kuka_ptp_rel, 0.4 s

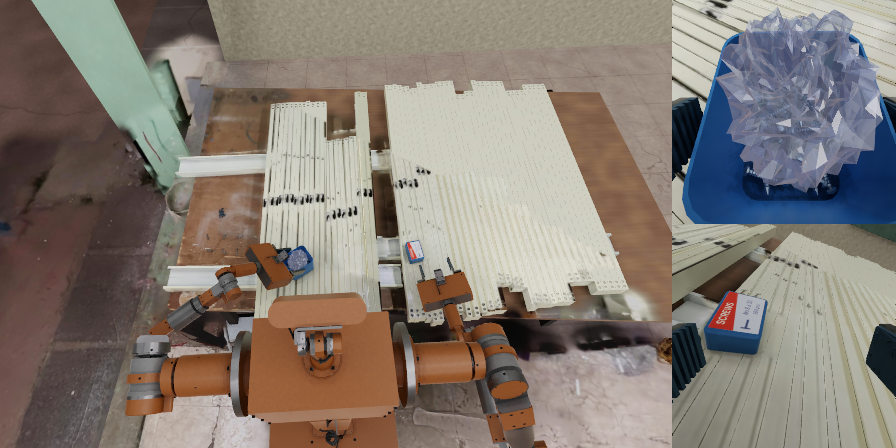R joints 69 -70 -84 -120 13 29 -8, 388 -383 160, 94 2 -33, 12 -95 28, 88. L joints -101 -67 145 -123 -20 58 -5, 439 107 146, 41 -66 -63, -85 -52 -1, 88. Camera -154 -24 1395, 51 -2 -86, -5 -100 -1

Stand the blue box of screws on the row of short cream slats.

L: PTP_REL {A1 1.11, A2 -2.13, A3 -0.86, A4 1.95, A5 0.45, A6 -0.21, A7 2.13}
L: GRIP(85.4)
